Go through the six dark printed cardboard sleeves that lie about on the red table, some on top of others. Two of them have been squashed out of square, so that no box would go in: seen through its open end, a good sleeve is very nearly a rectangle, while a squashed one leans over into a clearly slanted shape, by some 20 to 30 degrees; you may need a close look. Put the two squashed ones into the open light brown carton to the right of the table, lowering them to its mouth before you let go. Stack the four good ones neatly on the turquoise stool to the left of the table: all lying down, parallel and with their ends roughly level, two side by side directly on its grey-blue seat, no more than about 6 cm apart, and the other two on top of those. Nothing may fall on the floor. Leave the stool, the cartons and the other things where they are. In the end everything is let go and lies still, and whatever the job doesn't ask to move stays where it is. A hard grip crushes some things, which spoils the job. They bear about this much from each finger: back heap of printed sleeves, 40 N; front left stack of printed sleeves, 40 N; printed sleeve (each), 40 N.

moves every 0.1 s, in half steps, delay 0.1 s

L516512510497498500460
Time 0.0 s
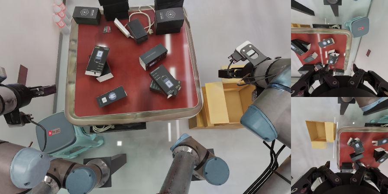C574 R575641316495588547400499492087 L395639301495587549400498492088

L534526519493496499460
L568552539483492497460
L597576556474488495490
L624596571465484493464
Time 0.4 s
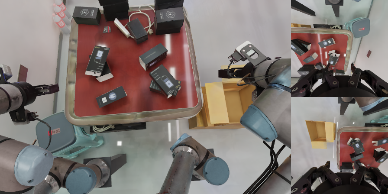C574 R575641316495588547400499492087 L400643304495589545401499490062

L642606580456480491478
L654614583449476489492
L661618587442474485492
L664622587438472484500
